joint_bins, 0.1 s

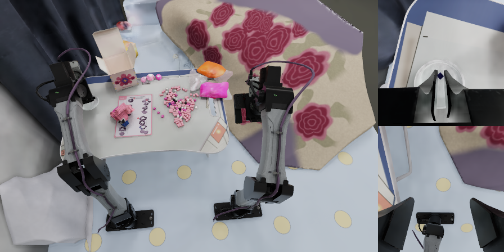R joints -12 86 110 -88 -6 -9, 274 -276 27, 45 1 -89, -2 -100 -2, 87. L joints 16 105 116 -55 0 -1, 451 356 11, 69 19 -70, 27 -96 1, 10. Camera -116 -25 702, 49 -3 -87, -9 -100 -2

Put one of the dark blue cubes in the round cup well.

128 128 128 128 128 128 255 128 128 128 128 128 128 73
